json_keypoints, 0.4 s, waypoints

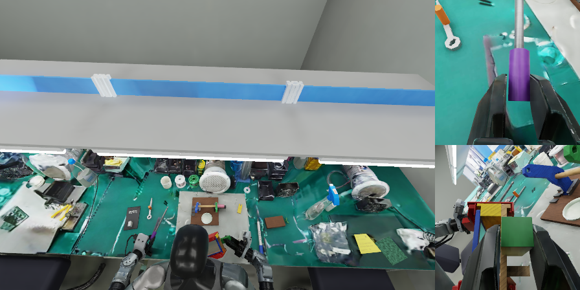R 153 -114 156, 46 89 -1, 62 -33 -71, 21. L 147 267 76, 78 -23 -58, -29 -96 -2, 18. Camera -48 -66 1090, 64 3 -76, 7 -100 2
{"right": {"points": [97.9, -220.6, 157.2, 140.7, -107.4, 170.2, 165.9, -120.9, 141.4]}, "left": {"points": [53.3, 294.2, 145.5, 141.8, 248.6, 75.8, 152.8, 284.9, 76.4]}}

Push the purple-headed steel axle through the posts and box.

{"right": {"points": [123.5, -205.4, 190.9, 160.1, -90.7, 187.6, 175.5, -97.7, 176.9]}, "left": {"points": [69.3, 324.2, 139.1, 162.5, 259.6, 98.6, 173.7, 274.8, 105.2]}}
